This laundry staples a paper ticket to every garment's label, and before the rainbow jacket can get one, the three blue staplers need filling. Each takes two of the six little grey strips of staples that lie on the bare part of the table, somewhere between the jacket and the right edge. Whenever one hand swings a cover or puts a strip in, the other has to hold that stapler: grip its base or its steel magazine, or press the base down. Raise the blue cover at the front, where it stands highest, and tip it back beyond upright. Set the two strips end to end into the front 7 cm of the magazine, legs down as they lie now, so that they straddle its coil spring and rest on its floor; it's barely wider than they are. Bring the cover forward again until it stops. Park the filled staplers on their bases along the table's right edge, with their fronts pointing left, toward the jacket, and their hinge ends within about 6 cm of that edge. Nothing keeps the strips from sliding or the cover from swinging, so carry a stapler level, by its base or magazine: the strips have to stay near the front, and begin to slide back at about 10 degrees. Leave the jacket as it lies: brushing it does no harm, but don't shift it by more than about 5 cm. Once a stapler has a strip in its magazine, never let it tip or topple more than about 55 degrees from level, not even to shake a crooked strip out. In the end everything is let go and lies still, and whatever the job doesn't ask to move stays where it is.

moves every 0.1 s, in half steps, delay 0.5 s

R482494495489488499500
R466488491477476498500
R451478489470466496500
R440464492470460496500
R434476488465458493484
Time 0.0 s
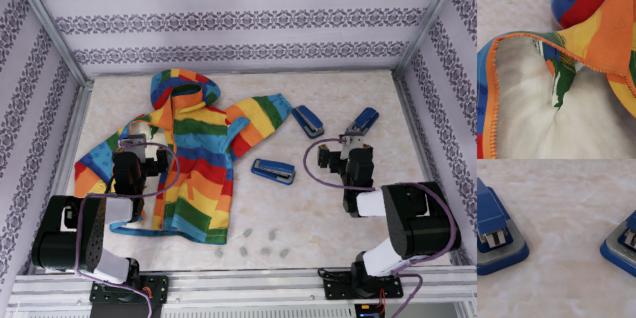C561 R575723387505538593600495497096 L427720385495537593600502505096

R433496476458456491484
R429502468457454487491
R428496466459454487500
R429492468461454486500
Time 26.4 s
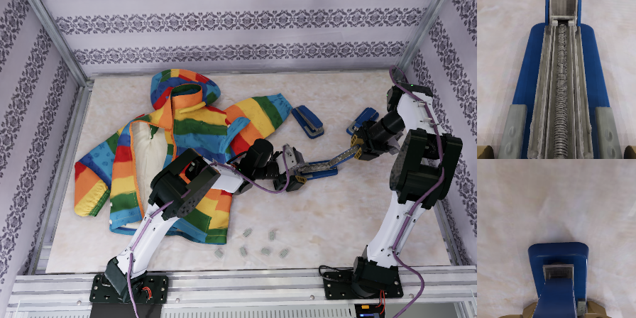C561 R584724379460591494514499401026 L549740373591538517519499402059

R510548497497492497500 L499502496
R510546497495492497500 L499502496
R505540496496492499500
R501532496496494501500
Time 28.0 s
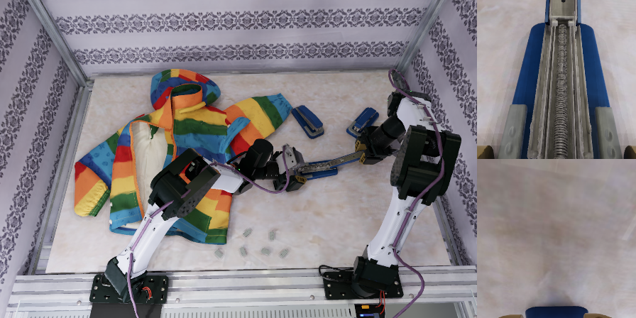C561 R590732380467594493517498402025 L549740373591538517519499402059

R501476496499500488522
R503452497502500472500
R492422494510498462500
R485394492517498458500
R464370477527494465500
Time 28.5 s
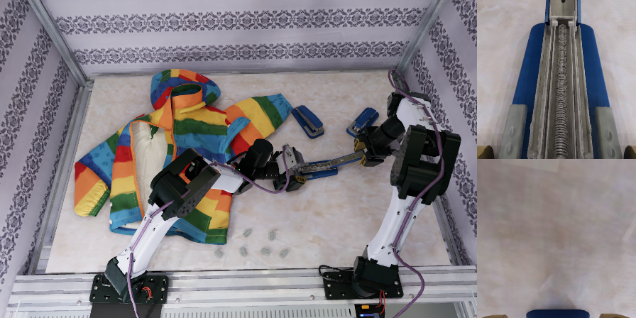C561 R590733380466594493518499402060 L549740373591538517519499402059

R448368457530490473500
R444394441524490481473
R446416441518490484473
R454434440515492487485
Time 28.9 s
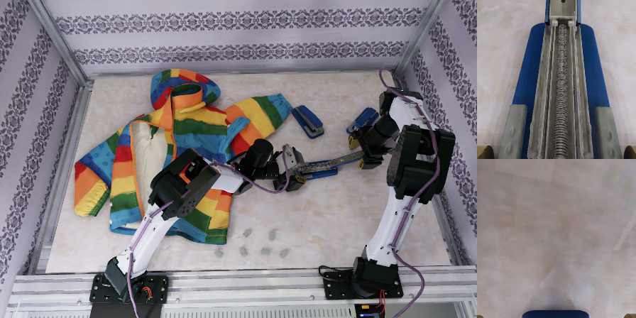C561 R586729381477597493524499403061 L549740373591538517519499402059

R475452455511498488500
R474456451512498490500
R470456446514498492500
R457454437516494491500
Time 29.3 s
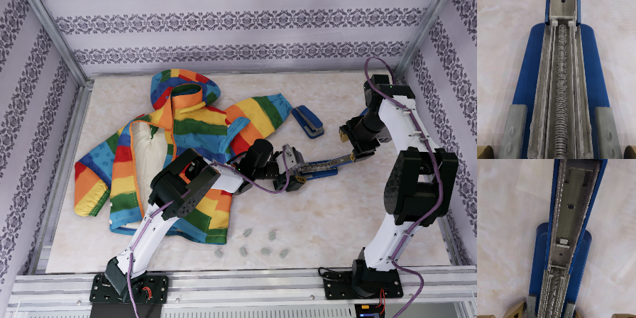C561 R574713376485599506535512407035 L549740373591538517519499402059

R470454454515498494500
R473460456515498494500
R473470448511498495500
R460474432511494495500
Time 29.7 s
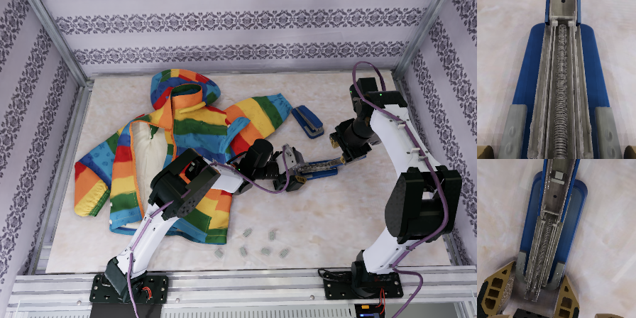C561 R566710368486599509542514411035 L549740373591538517519499402059

R473470449511498495500
R478474450511500495500
R478482446509500495500
R466488431507496494500
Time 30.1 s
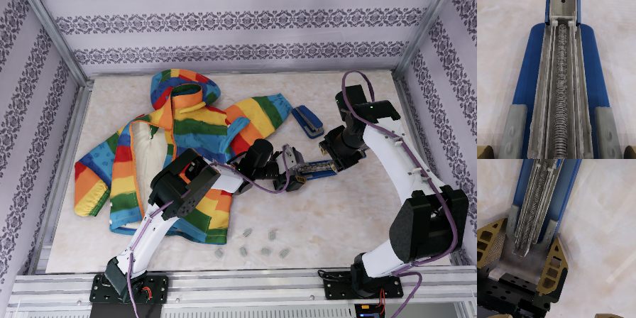C561 R558706361486598512550517415035 L549740373591538517519499402059

R479482450509500495500
R482486451507500496500
R483496447505500495500
R473502433504496493500
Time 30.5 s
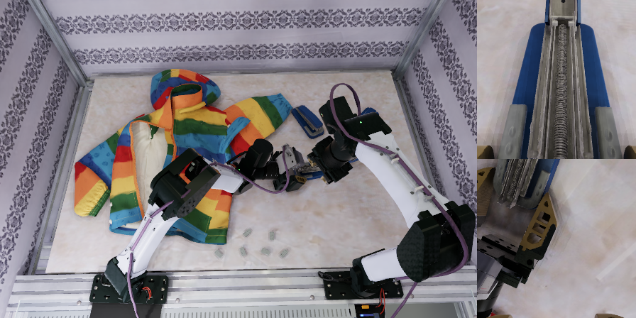C561 R549705352485598512557519420035 L549740373591538517519499402059

R484496451505500495500
R487498456507502494500
R487506454504502493500
R478514438504498491500
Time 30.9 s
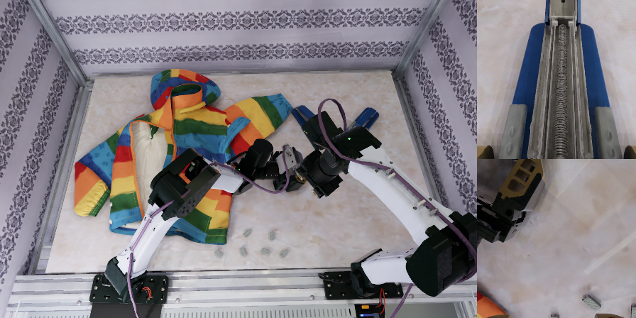C561 R542706343485598510564518425035 L549740373591538517519499402059

R488506458505502495500
R492512463504510493500
R492520463502514493500
R485534446499512490500
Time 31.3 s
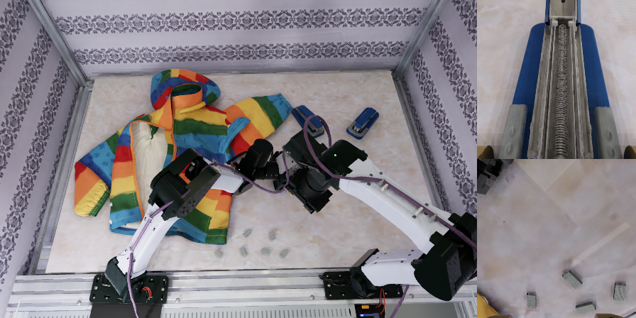C561 R535709333487599506571514431035 L549740373591538517519499402059

R493524462500514492500
R498534471499516490500
R499538475501516487500
R500544471500514485500
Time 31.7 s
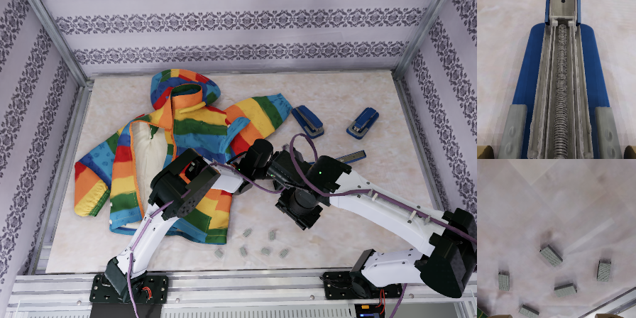C561 R530713324489599503575510434035 L549740373591538517519499402059

R501538475501514487500
R503524489504514491500
R507520496507514494500
R508518500507512494500
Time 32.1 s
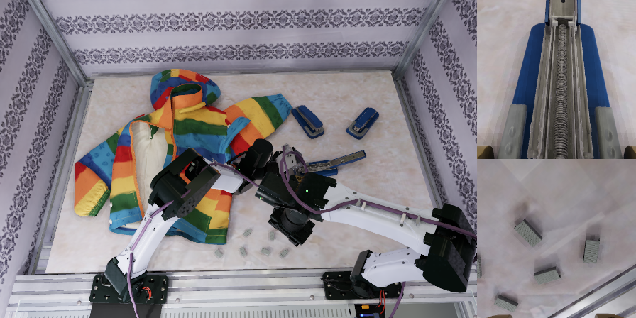C561 R527720315493600499575504434035 L549740373591538517519499402059

R513518501507510494500
R512516505507510494500
R512514505507508494500
R512514505506508492500
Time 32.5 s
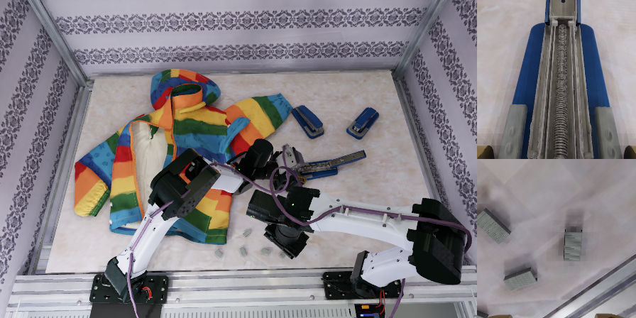C561 R526726311498600496574499433035 L549740373591538517519499402059

R511514503506508492500
R512512505506508492500
R514506506507508494500
R513500509507508494500
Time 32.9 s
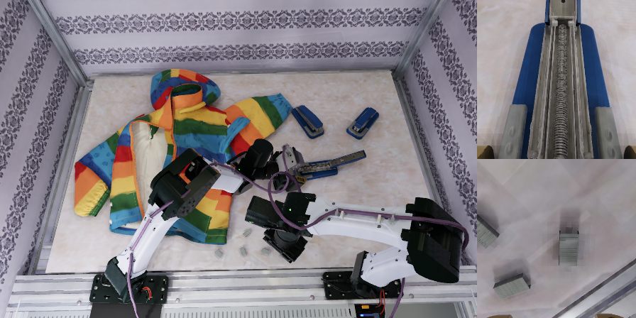C561 R526729309498600496573499432035 L549740373591538517519499402059

R515496508507508494500
R515496508507508494500
R515496508507506494500
R515496508507506494500
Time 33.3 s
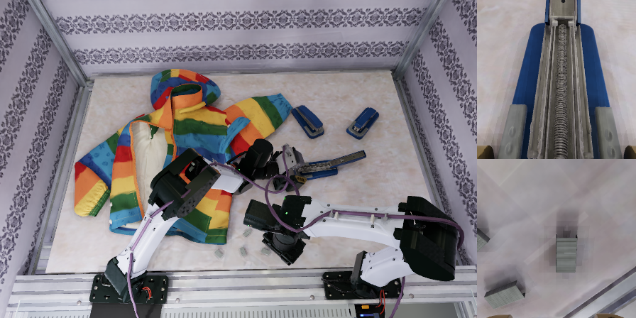C561 R525732309500600496573497432035 L549740373591538517519499402059

R514496506505506495500
R514496504503504495500
R513496501
R510496499
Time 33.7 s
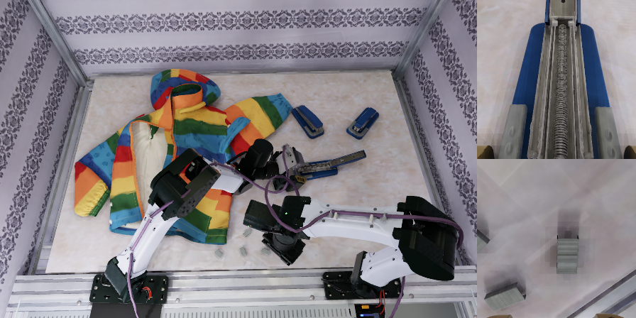C561 R525732309499600496573498432035 L549740373591538517519499402059

R510496497
R506496498
R504496499
R500496500
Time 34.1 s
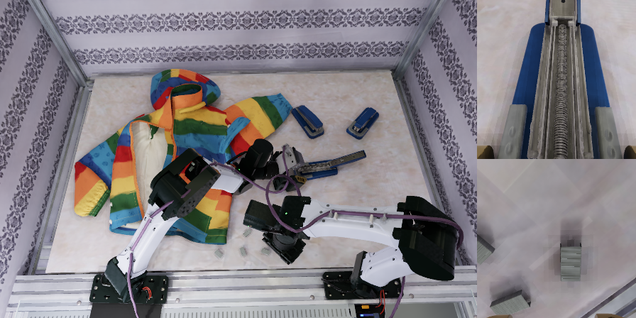C561 R526732310501600498571498430035 L549740373591538517519499402059

R498496501
R498496501
R498496501
hold
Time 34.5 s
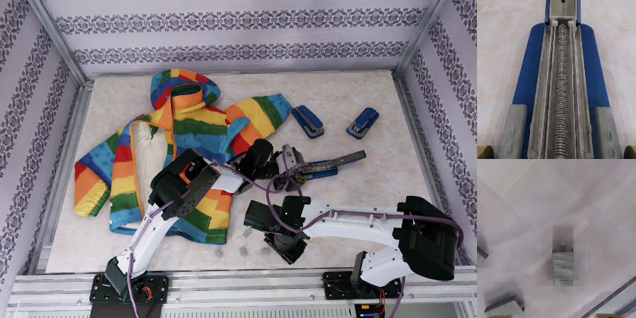C561 R527732310503600498571497430035 L549740373591538517519499402059

hold
hold
hold
R499514498501500502487
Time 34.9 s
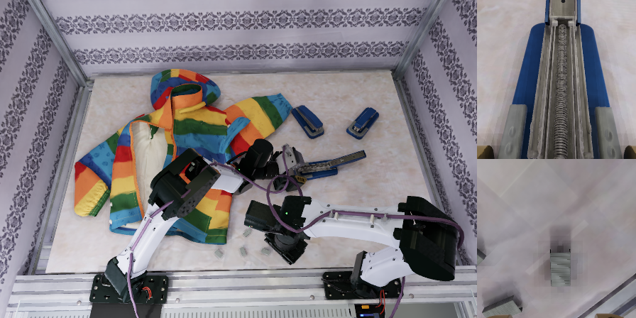C561 R527732310502600498571497430035 L549740373591538517519499402059

R502526493501498502487
R502538493501498502493
R493536496
R483528499502498508500
R479526500502498508500
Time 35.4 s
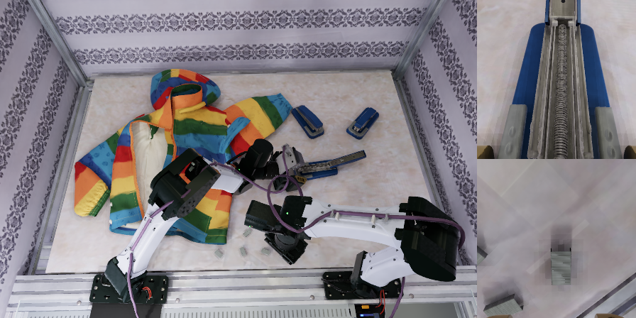C561 R527732310502600498571497430029 L549740373591538517519499402059

R481526499502498508500
R483528499502498506500
R485530500
R484530501
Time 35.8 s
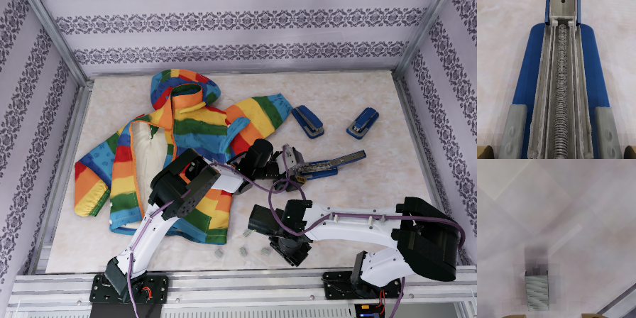C561 R530736308504600497571495430023 L549740373591538517519499402059

R485532500
R487526499
R487520499
R487516499
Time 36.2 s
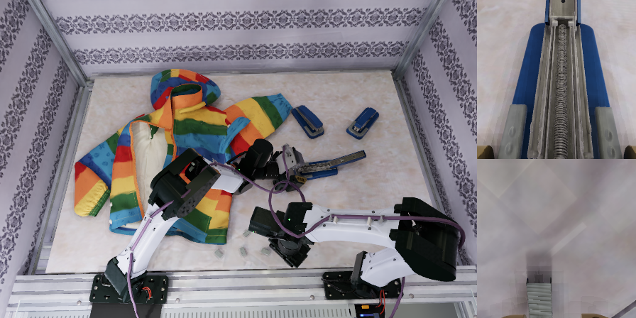C561 R530738308502600498571497430023 L549740373591538517519499402059

R489516499
R489516499
R491516496
R493514498
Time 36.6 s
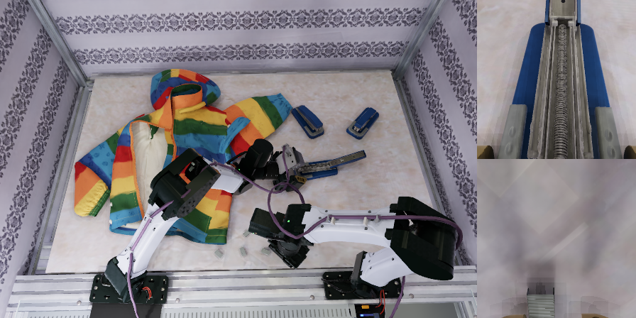C561 R529740308502600498571498430023 L549740373591538517519499402059

R495508497
R496504499
R496504499
R496504499500500500478
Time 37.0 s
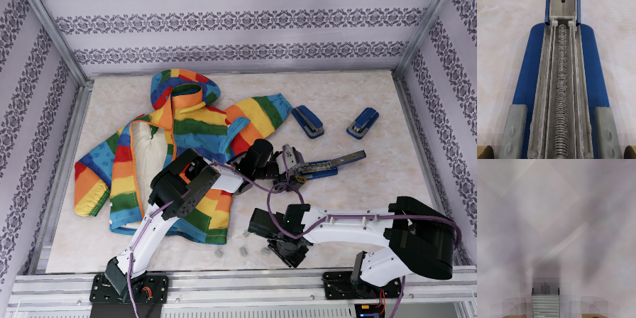C561 R529741309502600498572498430023 L549740373591538517519499402059

R496504499500500500478
R499502498500500500491
R499502498500500500491
R499502498500500500491
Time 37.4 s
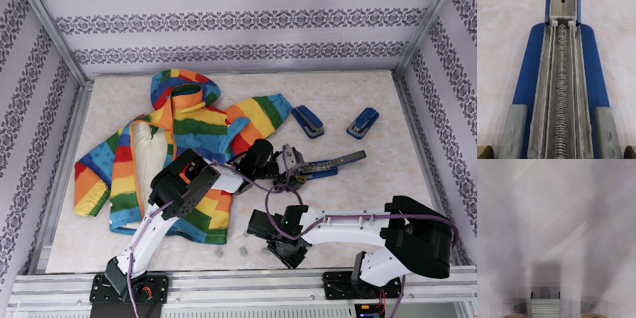C561 R529741308502600498572498431023 L549740373591538517519499402059

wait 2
R508476498498502501491
R515448500496504501491
R555424511493514506491
R590404522489524512491
R599410534487526514491
R599434528483516507491
R591454520480506502491
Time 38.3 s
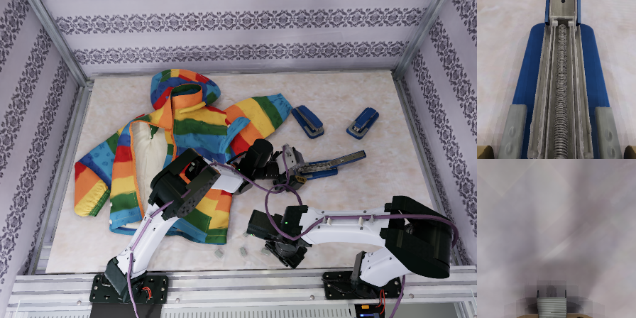C561 R529741308502600499572498431010 L549740373591538517519499402059

R563462509482500503491
R546456522488498510491
R538450539492500515491
R543450556493506519491
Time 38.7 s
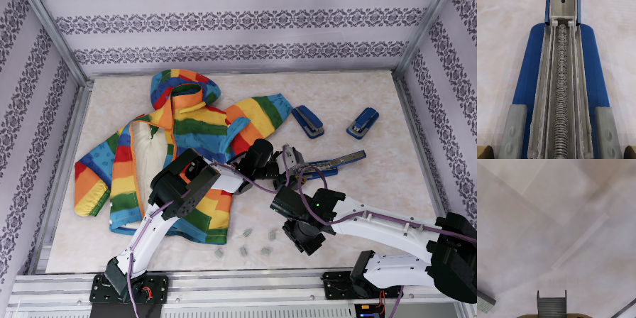C561 R541729317493600499558504419010 L549740373591538517519499402059

R533460543494500514491
R525468543492498515491
R519470551492500515491
R522468571492506517491
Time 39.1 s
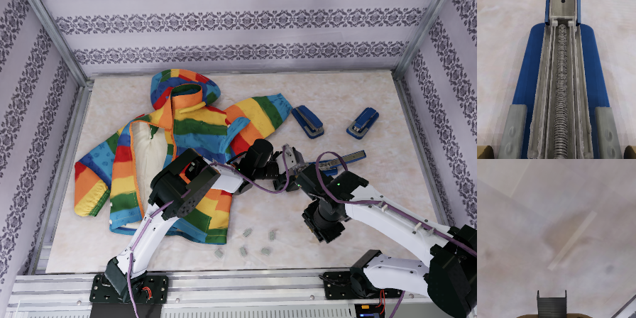C561 R551726322492599493551498414010 L549740373591538517519499402059

R516470556496504516491
R506472557496504516491
R499474563497506518491
R500476581495512518491
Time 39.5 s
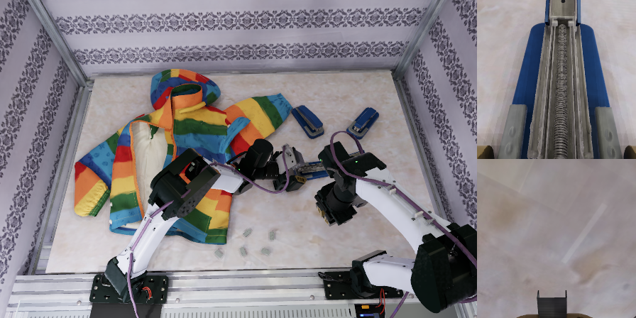C561 R557723331487599490545497411010 L549740373591538517519499402059

R500480565496510516491
R490482565497512518491
R478484569499512519491
R475486586499518519491
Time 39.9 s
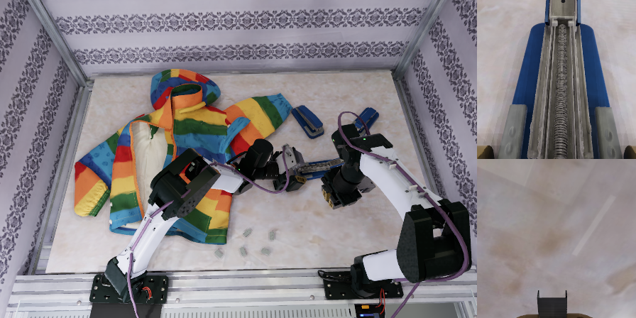C561 R560722342482598489540497408010 L549740373591538517519499402059

R480486570499516517491
R472486568501520516491
R464488562501520516491
R458490564501520516491
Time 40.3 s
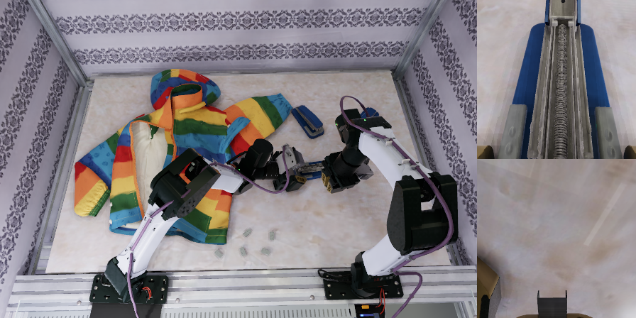C561 R559723353477596487535496406010 L549740373591538517519499402059

R461490559502518516491
R462488550502514516491
R469484538504512513491
R473490529503508512491
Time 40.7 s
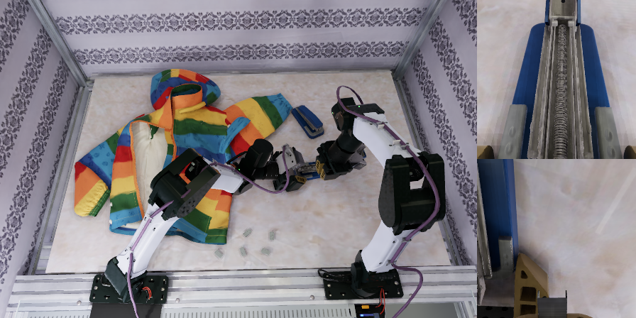C561 R556724363471595487528496404010 L549740373591538517519499402059

R477496521503506510491
R478500519503504510491
R480502516503504510491
R481504514502504508491
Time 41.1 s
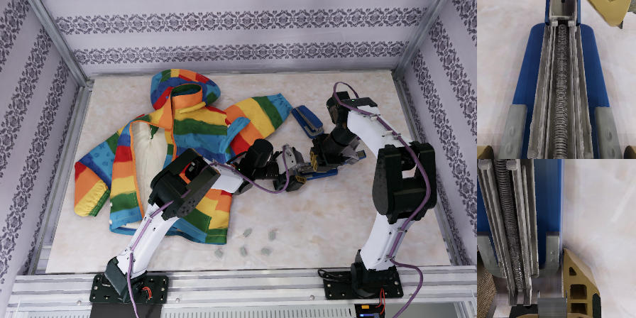C561 R552725369467594489521496402011 L549740373591538517519499402059

R482508509500502508491
R483510505498502509491
R488508501498502507491
R489502499498502507491
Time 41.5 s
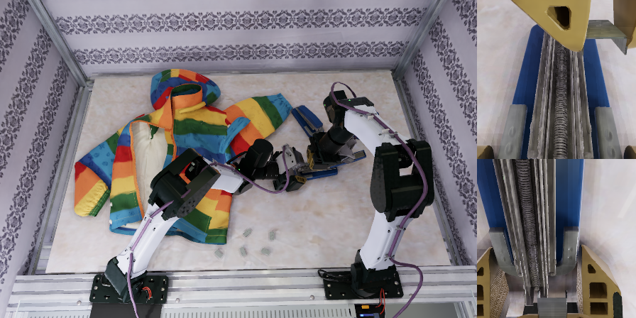C561 R551727371466594491519497402010 L549740373591538517519499402059

R490498501498502507490
R491498498498502507491
R491498498498502507491
R491498498497500505491
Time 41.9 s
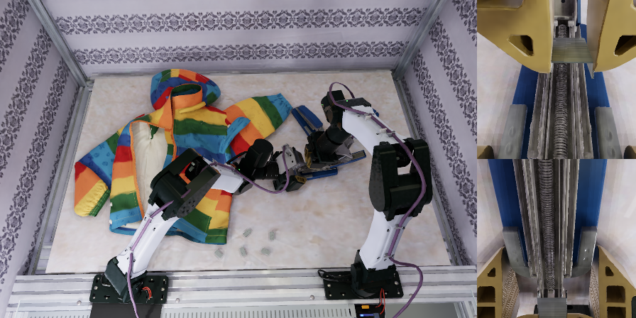C561 R549728372465593492519499402011 L549740373591538517519499402059

R496498499
hold
hold
hold
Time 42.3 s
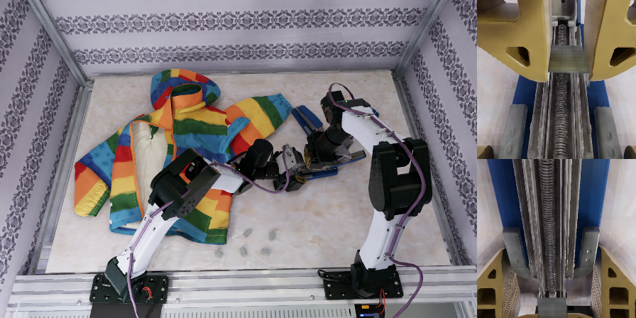C561 R549728373464593492518499402011 L549740373591538517519499402059

hold
hold
hold
hold
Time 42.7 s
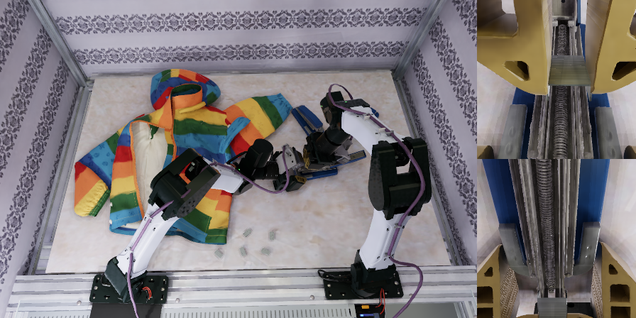C561 R548728372463592491518498402011 L549740373591538517519499402059

hold
hold
hold
hold
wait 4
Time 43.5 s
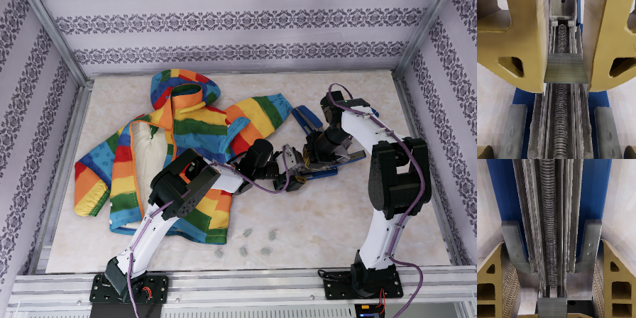C561 R548728373463592492518498402011 L549740373591538517519499402059

R498504501
R496506501
R496508499500498500490
R494510500500496500490
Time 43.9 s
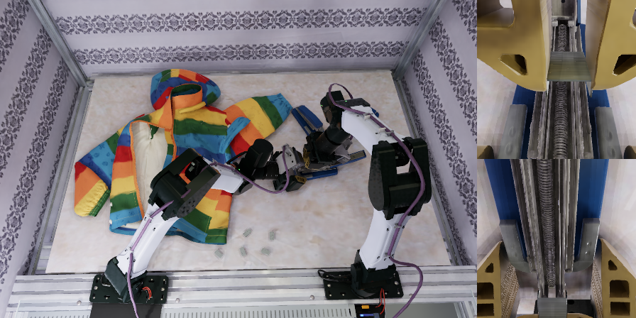C561 R548728372463592491518498402011 L549740373591538517519499402059

R494510500
R494512502
R494510502
R497510503
R497512503
R495514504
R495516504
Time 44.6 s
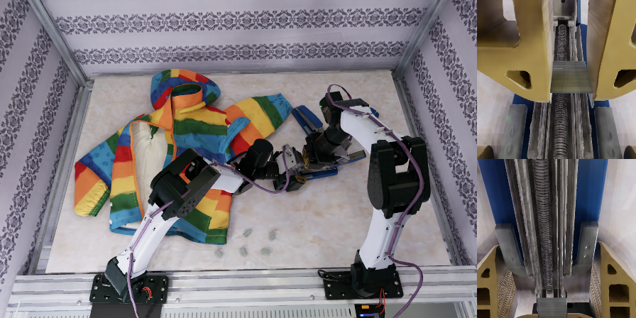C561 R548729372463592490519496402011 L549740373591538517519499402059

R495516504
R497518503
R497518503
R496518501
R496518499
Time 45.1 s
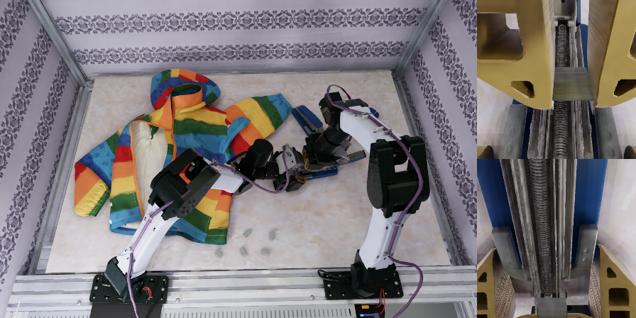C561 R548730372463592489519496402011 L549740373591538517519499402059

R498518499
R497516497
R497516497
R497514497
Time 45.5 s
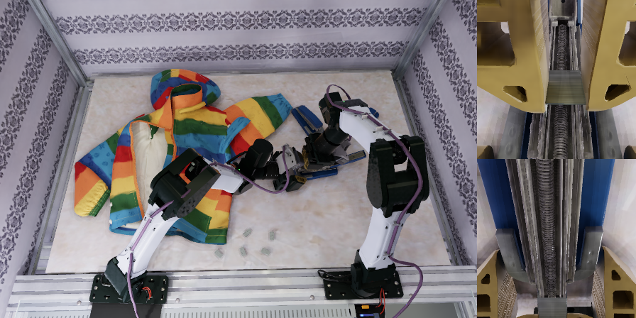C561 R548730373463592490519497402011 L549740373591538517519499402059

R498508501
R499504502
hold
hold
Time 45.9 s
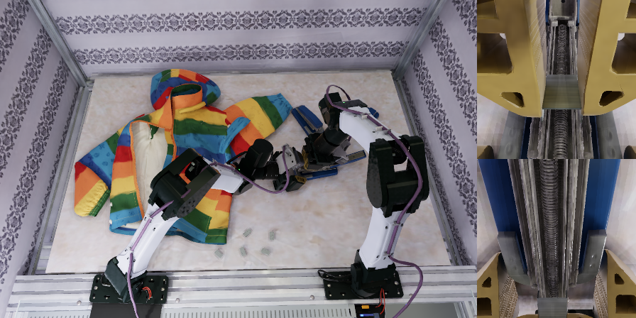C561 R548731372463592490519497402011 L549740373591538517519499402059

hold
R500496500
R500490500
R499490504
R498490509
R497490511
R498490515
R497490518
R497490520
R497486518
R497482518
R498488513
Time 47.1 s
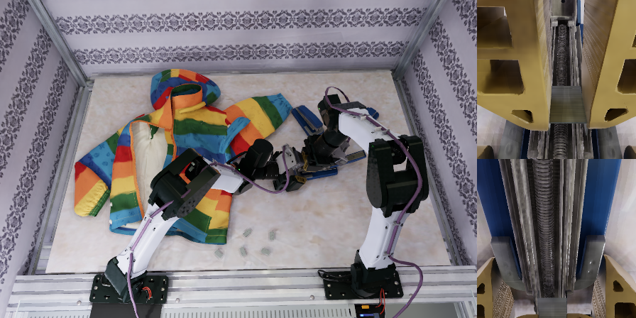C561 R547732372463592490520497402011 L549740373591538517519499402059

R498492509
R500496506
R501500502
hold
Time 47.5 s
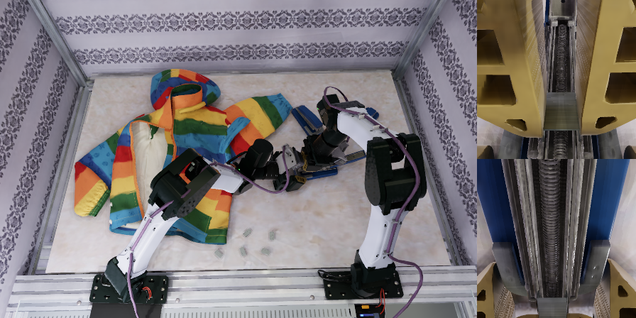C561 R547733373463592488520496402011 L549740373591538517519499402059

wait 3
R500498500502500501514
R500498500502500501511
R500498500502500501508
R501494502
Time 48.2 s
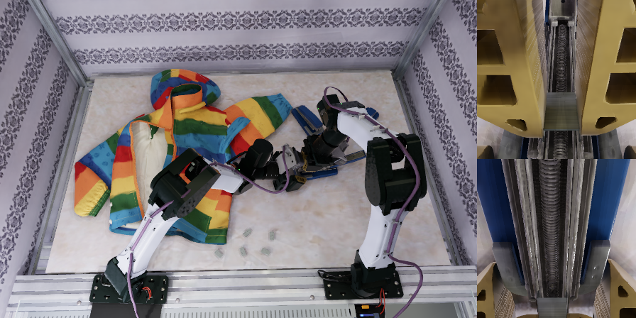C561 R547733373463592489520496402011 L549740373591538517519499402059

R501490502
R502490499
R502490499
R502492499
R504464501
